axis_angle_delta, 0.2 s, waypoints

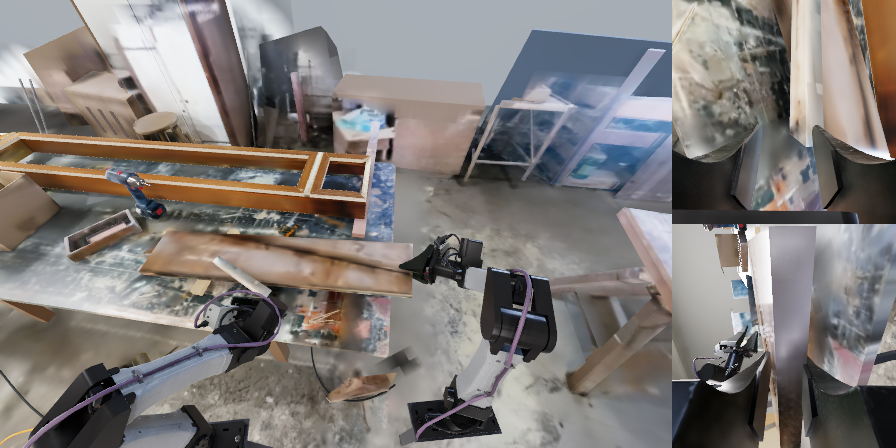R 381 -266 118, 56 77 -30, -10 -30 -95, 25. L 305 201 109, 78 44 -44, 61 -41 68, 46. Camera -70 -33 852, 67 -3 -74, -8 -100 -3

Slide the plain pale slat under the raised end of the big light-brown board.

right position: 0.0 0.0 0.0; gripper: 0.0
left position: 0.9 -0.5 1.5; rotation: -0.62 -0.77 0.13 19.3; gripper: 5.9
